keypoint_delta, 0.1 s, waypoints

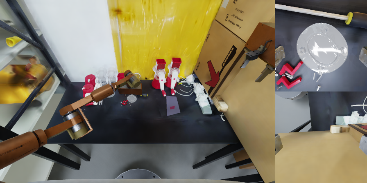R 435 301 356, -1 100 -9, 4 9 100, 84. L -51 709 563, 2 97 23, 100 -1 -5, 84. Base. Head 0 50. Camera 746, -1 76 65, 100 1 0

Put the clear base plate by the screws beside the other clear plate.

R500500500500500500500500500 L501513500 B500500500 E500496
